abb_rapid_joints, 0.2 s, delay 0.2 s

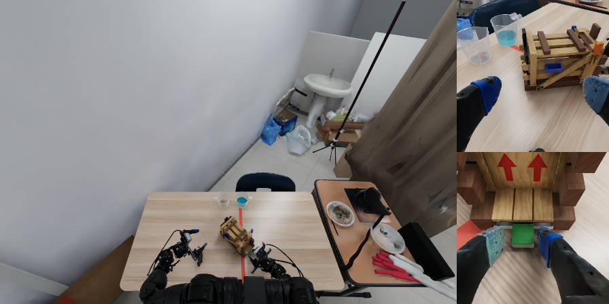R joints 1 23 -38 61 10 16 13, 264 -52 18, 59 62 -51, 72 -69 0, 30. L joints 0 -64 30 69 -24 -44 -45, 282 219 186, 59 -78 -21, -80 -60 0, 76. Camera -109 75 1221, 70 2 -71, 3 -100 1
T_ROB_R: MoveAbsJ [1.2,23.5,-37.9,61.4,9.5,16.0,12.7], vmax, fine, tool0;
T_ROB_R: g_MoveTo 30.0;
T_ROB_L: MoveAbsJ [0.5,-64.2,29.6,69.2,-23.8,-43.8,-45.2], vmax, fine, tool0;
T_ROB_L: g_MoveTo 76.3;

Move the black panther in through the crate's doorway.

T_ROB_R: MoveAbsJ [-7.8,32.9,-34.2,78.6,14.0,15.1,6.6], vmax, fine, tool0;
T_ROB_R: g_MoveTo 30.3;
T_ROB_L: g_MoveTo 77.0;
